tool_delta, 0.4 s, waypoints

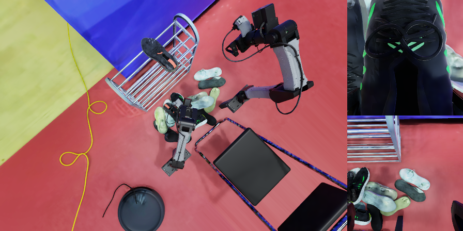R 304 711 409, -34 88 34, 72 0 70, 98. L 83 1259 149, -2 95 30, 68 -21 71, 85. Camera 1432, 0 100 6, 100 0 0

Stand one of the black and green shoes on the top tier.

R500500500500500500500 L513519480495507497465
